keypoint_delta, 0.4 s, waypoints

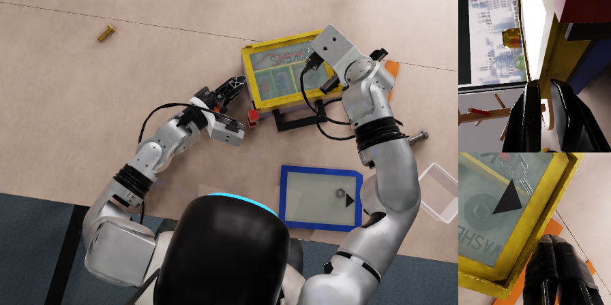R 209 849 324, -6 86 51, 69 -33 65, 0. L 22 854 292, 73 17 66, -12 99 -12, 9. Camera 920, 0 98 18, 100 0 0

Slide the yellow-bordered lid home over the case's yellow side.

R499501500502499501502499500 L501499498502493502500501500
